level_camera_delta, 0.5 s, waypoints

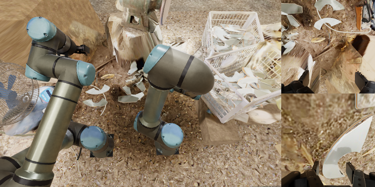R 340 988 641, 43 88 21, -13 -17 98, 55. L -317 608 556, -3 88 48, -100 -1 -5, 88. Camera 1025, 0 88 47, 100 0 0

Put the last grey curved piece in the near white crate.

R507513504500499500458
